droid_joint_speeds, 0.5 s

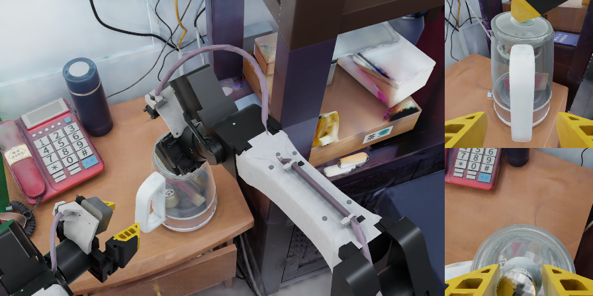R joints 14 83 72 -41 -6 -8, 372 -36 210, 57 25 -78, 41 -91 1, 31. L joints 19 77 33 -5 72 46, 299 86 162, 50 -83 -24, -85 -52 1, 52. Camera -98 55 916, 52 -19 -83, -34 -94 0

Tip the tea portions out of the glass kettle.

[-0.01, 0.13, 0.55, -0.39, 0.01, 0.01, 1.00, -0.41, 0.13, -0.10, 0.93, -0.30, -0.75, 0.45]
